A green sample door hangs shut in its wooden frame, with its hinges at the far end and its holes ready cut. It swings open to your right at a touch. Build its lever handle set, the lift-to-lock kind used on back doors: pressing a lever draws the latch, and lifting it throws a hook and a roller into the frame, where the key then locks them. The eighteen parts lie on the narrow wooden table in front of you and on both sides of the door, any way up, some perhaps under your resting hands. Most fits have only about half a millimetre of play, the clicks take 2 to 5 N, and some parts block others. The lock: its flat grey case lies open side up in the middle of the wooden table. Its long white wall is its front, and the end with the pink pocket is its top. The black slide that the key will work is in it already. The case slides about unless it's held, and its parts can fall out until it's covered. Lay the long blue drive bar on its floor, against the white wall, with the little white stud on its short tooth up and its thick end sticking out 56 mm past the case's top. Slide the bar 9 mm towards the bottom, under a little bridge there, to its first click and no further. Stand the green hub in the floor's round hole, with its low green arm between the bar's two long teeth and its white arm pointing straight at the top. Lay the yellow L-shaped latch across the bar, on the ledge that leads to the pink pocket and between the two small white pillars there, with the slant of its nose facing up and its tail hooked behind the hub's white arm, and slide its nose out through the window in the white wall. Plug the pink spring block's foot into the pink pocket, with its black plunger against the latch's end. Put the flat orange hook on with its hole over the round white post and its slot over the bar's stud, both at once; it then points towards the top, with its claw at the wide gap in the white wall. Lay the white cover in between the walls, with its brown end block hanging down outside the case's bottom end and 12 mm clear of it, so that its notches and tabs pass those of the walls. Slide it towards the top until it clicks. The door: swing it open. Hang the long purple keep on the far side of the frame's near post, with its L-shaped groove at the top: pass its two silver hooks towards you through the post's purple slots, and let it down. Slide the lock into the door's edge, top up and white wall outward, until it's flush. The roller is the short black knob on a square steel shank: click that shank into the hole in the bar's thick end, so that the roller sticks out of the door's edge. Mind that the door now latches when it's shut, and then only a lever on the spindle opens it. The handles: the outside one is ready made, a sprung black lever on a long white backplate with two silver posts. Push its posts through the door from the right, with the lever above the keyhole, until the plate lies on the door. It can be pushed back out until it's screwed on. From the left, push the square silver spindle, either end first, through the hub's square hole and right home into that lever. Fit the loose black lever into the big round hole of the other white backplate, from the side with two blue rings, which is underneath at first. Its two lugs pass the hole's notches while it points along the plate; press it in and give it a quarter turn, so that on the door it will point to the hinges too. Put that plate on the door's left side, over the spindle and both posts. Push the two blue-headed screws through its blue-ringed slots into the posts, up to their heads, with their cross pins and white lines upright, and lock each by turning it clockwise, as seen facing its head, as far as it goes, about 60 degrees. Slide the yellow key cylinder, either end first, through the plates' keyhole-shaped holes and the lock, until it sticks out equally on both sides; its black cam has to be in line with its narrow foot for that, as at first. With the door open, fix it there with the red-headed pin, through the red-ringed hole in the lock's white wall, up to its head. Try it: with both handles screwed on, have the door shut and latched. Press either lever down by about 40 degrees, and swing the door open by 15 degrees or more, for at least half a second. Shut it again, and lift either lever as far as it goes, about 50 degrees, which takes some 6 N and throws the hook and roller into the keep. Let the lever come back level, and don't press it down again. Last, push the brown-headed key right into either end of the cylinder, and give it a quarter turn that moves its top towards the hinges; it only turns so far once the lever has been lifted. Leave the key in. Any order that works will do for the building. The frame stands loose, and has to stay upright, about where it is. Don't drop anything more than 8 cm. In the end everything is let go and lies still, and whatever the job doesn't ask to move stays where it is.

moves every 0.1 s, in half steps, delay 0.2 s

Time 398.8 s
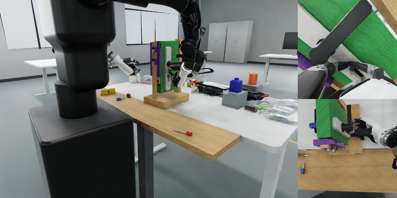C517 R527541500429501570550571550000e533473409 L483541549581499559522593472034e373501529

L465552480463490504500
L466550478463488504500
L465548473462488503500e486486502
L467546471463488502500e488482506
